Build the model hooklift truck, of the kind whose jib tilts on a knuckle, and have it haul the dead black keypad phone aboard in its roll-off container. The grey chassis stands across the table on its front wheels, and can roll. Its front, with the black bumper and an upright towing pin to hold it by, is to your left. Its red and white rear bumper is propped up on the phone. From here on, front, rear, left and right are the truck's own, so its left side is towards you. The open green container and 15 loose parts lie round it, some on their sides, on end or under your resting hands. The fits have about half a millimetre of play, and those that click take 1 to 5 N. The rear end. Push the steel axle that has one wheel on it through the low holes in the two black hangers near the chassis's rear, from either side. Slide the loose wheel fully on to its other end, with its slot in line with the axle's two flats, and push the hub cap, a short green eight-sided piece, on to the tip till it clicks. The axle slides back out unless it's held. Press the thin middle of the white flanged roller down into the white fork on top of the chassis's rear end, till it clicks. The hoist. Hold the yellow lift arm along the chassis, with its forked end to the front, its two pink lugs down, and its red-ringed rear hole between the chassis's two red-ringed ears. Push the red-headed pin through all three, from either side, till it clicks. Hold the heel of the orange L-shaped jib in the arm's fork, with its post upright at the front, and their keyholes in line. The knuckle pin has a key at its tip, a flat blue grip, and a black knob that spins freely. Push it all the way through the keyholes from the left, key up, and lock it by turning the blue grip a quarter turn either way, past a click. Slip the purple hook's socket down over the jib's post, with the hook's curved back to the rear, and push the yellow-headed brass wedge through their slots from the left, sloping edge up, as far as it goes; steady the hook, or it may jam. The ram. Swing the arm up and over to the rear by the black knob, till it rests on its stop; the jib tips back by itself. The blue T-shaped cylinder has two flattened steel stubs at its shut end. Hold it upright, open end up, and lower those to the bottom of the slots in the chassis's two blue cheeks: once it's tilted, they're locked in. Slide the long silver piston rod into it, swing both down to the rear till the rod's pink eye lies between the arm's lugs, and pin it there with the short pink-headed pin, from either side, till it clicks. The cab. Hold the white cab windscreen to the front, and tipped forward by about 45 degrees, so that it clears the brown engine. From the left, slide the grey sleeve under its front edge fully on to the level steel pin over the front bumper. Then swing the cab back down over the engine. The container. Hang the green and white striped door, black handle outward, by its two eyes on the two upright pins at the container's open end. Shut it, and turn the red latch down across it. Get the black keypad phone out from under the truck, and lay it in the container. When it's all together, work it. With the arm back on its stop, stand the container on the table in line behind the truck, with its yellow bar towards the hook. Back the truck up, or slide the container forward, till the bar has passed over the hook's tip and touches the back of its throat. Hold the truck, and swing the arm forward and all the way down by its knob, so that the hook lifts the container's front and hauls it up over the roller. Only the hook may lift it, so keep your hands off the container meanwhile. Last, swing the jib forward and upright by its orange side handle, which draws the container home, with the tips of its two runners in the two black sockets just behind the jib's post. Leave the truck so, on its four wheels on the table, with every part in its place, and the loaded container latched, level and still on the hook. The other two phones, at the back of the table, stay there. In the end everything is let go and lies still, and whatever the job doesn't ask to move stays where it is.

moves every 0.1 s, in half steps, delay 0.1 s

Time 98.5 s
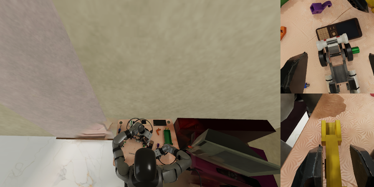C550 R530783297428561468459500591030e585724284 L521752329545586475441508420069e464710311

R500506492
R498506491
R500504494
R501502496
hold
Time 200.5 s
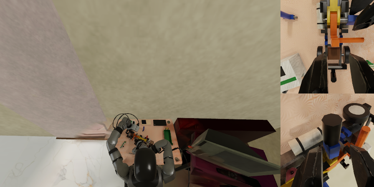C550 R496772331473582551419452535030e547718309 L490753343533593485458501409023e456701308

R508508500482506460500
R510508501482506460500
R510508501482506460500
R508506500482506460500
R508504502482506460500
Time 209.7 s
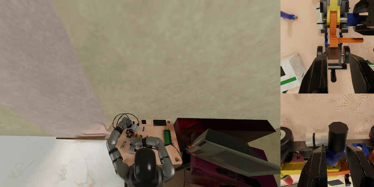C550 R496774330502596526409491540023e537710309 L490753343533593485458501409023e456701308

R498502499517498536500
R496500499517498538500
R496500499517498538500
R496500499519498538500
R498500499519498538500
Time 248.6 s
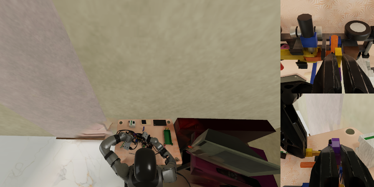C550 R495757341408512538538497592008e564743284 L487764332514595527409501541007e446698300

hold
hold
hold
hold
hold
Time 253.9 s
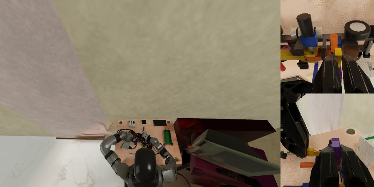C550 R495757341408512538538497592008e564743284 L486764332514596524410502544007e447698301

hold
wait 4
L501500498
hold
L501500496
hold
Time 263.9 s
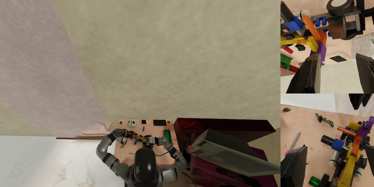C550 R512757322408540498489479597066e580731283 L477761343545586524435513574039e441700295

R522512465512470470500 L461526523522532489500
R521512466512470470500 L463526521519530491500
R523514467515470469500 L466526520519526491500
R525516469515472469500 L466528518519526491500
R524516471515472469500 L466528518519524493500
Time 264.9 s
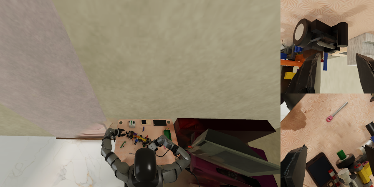C550 R520760309441578477438475575066e584722288 L467773350567571524464502593039e445716299

R521520485521480466500 L485496502
R522520487521480466500 L490502497
R522520489521480466500 L492502498
R519520491523482467500 L490502497
R517522492525484467500 L492502498
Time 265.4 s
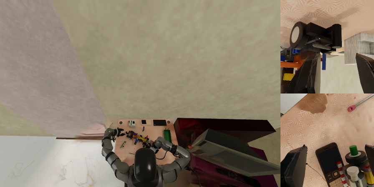C550 R524763305463591481423481560066e582719291 L466772351566570525464501593039e446717299

R514522495525484467500 L495502497e504492507
R513524499527484468500 L497504497e504492507
R512524501529486469500 L499504496
R511526505529486469500e466494534 L501506496
R508524508531488469500e458492540
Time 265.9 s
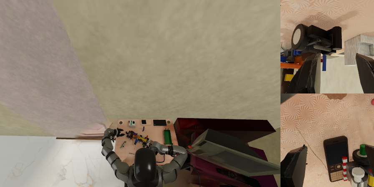C550 R525768304489599499410491543066e576720297 L465773350566571524464501593039e446716300

R506528510531490469500
R504530509528490472500
R503520513521496483500 L499496502
R504516518516498488500e467488522
R499512518513500491500e467482524
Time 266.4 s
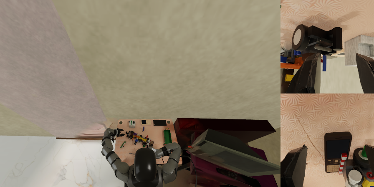C550 R525772306504599515406498535066e567719304 L465773350566571524464501593039e446716300

R496514515511500490500
R499518510508502492500
R496514515510500492500
R495510519512498493500e467486516
R496506515509500496500e474484514
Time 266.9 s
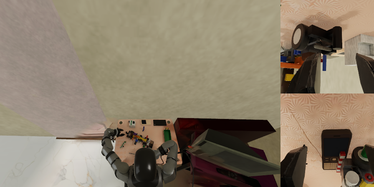C550 R523774308509597522405502533066e562717307 L465773350566571524464501593039e446716300

R502506507
R504506501
R499502504
R499502504
R497502503
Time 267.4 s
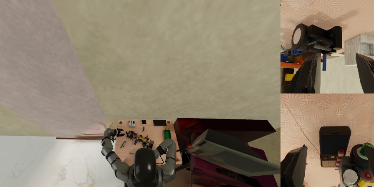C550 R524775308511597521406503534066e560716308 L465773350566571524464501593039e446716300

hold
hold
hold
hold
R500518506502500501494 L509510505501500498488
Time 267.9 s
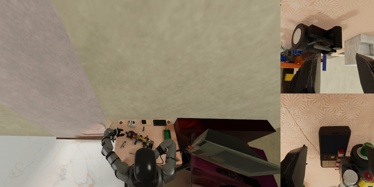C550 R524775309510597522406502535065e560717308 L466773350566571524464501593037e447717300

R501532511502502501494 L514518508501500498488
R503536511 L513520512500498500493
R501530511 L511514513
R502522509e491500502 L508510510
R500520506e491498504 L506510508
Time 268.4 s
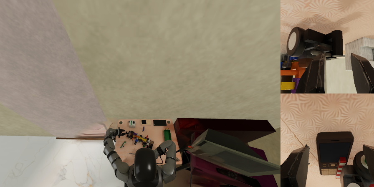C550 R523781311509597524406501535061e559719307 L469776352566571524464501593027e450720302

R506518502 L505510505
R506518502 L507510504
R506518502 L507510504
R504518501 L507510504
R504514501 L505510503
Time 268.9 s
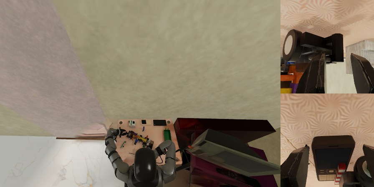C550 R524785312510597524406501535061e559720307 L471778352566571524465501594027e452722302

R502508499 L501504504
R503504497
R503502497
R501502496
R503502497
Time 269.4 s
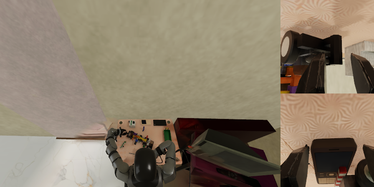C550 R524786312510597524406501535061e559720307 L471779353566571525464501593027e453723302

hold
hold
hold
hold
R500500500500502500460 L500502500500500500473
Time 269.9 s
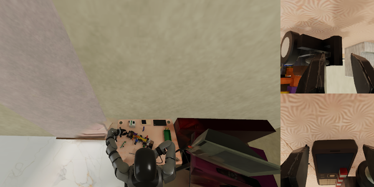C550 R524786312510597523406502535056e559720307 L471779353566571524464501593020e453723302

R500500500500502500460 L500502500500500500473
R500500500500502500460 L500500500500500500487
R500500500500502500460 L500500500502500501488
R498500499500500500460 L500500500502500501488
hold
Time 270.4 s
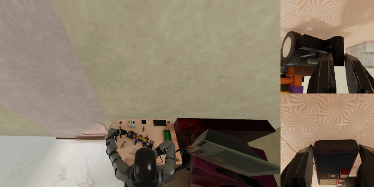C550 R524786312510597523407502535051e559720307 L471779353567570525464501593013e453723302

hold
R514498493
R530498487
R543496480
R547494480
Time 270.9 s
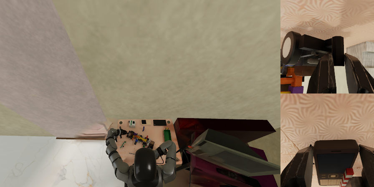C550 R528786310510597522407501536051e562719306 L471779353567570525465501594013e453723302

R536466489
R521438499499494502490
R506448502499492502490
R515460506493490502490
R530466512487486501490
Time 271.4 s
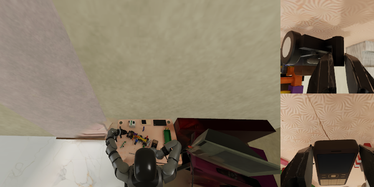C550 R534777310510597522406502535051e570710304 L471779353566570525465500594013e452723302

R539462523487486501490
R533468515485484502490
R533474515485484502490
R537474518487484503490
R538476521487486503490
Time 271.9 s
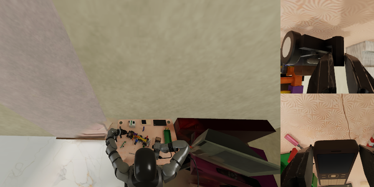C550 R544770316508599515403504526051e579699299 L471779353566570525465500594013e452723302

R539476523487486503490
R541478524487486503490
R545480525487486503490
R549482526487488503490
R550482528487488503490
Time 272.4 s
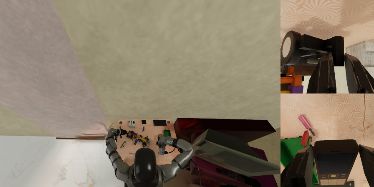C550 R554766322505600506401504514051e581693295 L471779353566570525465500594013e452723302

R552482529487488503490
R552484531487488503490
R552486531489488501490
R555488534489488501490
R554492531491490502490
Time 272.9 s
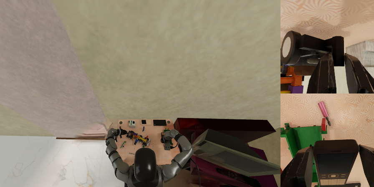C550 R563764327501600496400502504051e579693298 L471779353566570525465500594013e452723302

R549496526494494500490
R540496519496496499490
R533498517
R529500516
R527502514
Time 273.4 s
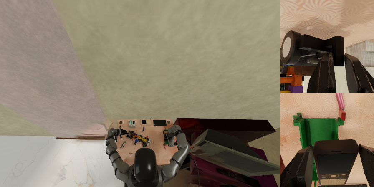C550 R569765330500600492400500500051e576696301 L471779353566570525465500594013e452723302

R525500513
R524500513
R524500513
R522500510
R518496509
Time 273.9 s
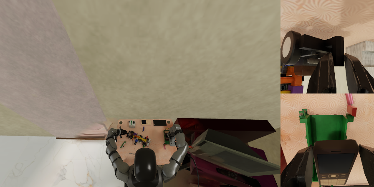C550 R572767332500600492400500500051e575698302 L471779353566570525465500594013e452723302

R515494506
R511494505
R512494503
R512494503
R510494503
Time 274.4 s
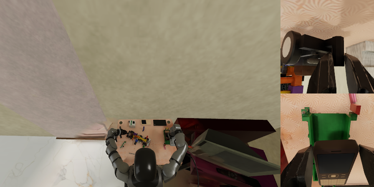C550 R573767333500600493400500500051e574698303 L471779353566570525465500594013e452723302

R510494503
R507496504
R505496503
R503498503
hold
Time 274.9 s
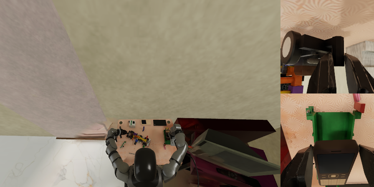C550 R574766333501600493400501501051e574698303 L471779353566570525465500594013e452723302

hold
hold
R498502499
R498504499500502500490
R498514499
R498522499
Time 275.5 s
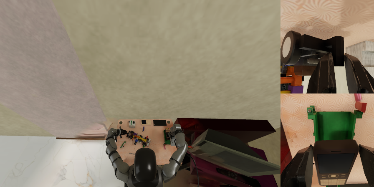C550 R574768333502600493400503501051e574699303 L471779353566570525465500594013e452723302

R498528499
R500526500
R502522501
R502514499
R502514499
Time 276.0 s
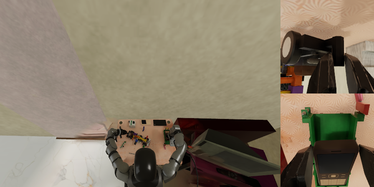C550 R573772333501600493400501502051e574701304 L471779353566570525465500594013e452723302

R502516499
R503520497
R502520499
R502514499
R502508499
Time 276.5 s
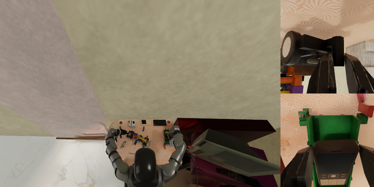C550 R573775333501600493400501501051e573703304 L471779353566570525465500594013e452723302

R504504499
R503504497
R505504497
R503504497
R503502497
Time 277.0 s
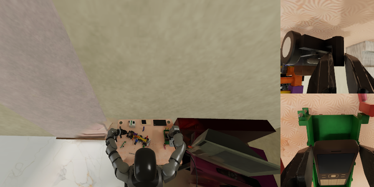C550 R574775333501600493400501502051e573703304 L471779353566570525465500594013e452723302

hold
hold
hold
R500500500500500500514
R500500500500500500507
R500500500500500500505
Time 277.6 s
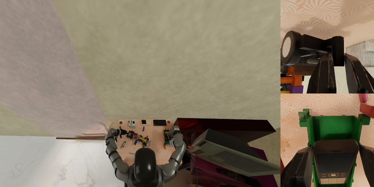C550 R574775333501600493400501502059e573703304 L471779353566570525465500594013e452723302

hold
hold
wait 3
R498478499
R498456501
R477448500502502499482
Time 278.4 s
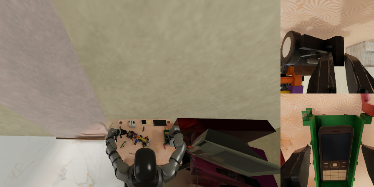C550 R575770333504600494400504502054e574701303 L471779353566570525465500594013e452723302

R454456496503504497482
R434472492505506497490
R425482494507506498500
R417486492509508496500
R411488491510508494500
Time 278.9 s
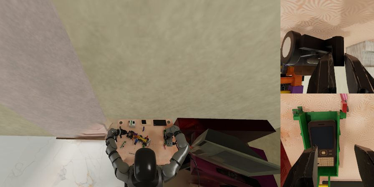C550 R565765332510600498401510506041e576695301 L471779353566570525465500594013e452723302

R432490492507506498500
R434492492507508498500
R423492494509508496500
R433492494507506498500
R429490493509506498500
